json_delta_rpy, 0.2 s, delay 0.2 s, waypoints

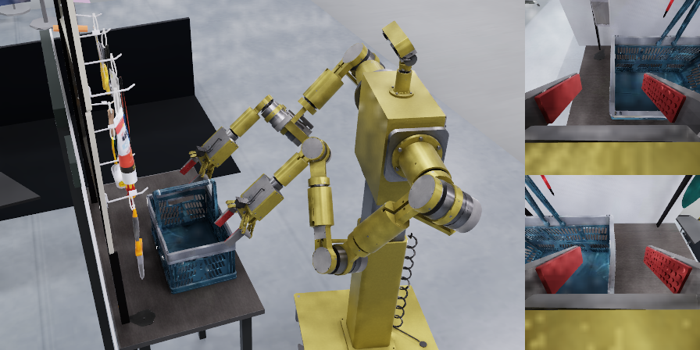R 643 -45 177, 74 19 -65, 25 -97 0, 81. L 540 232 179, 74 19 -64, 26 -97 1, 81. Base. Camera 561 1557 1283, -8 -82 -56, -99 10 0

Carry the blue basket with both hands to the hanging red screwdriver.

{"right": {"position": {"x": -7.0, "y": -0.9, "z": 14.6}, "rotation": {"roll": 0.2, "pitch": -0.2, "yaw": 0.1}, "grip": 0.99}, "left": {"position": {"x": -6.2, "y": -2.0, "z": 15.0}, "rotation": {"roll": -0.1, "pitch": -0.2, "yaw": -0.1}, "grip": 1.00}, "base": {"forward": -0.2, "left": -0.2, "turn_left": 0.0}}
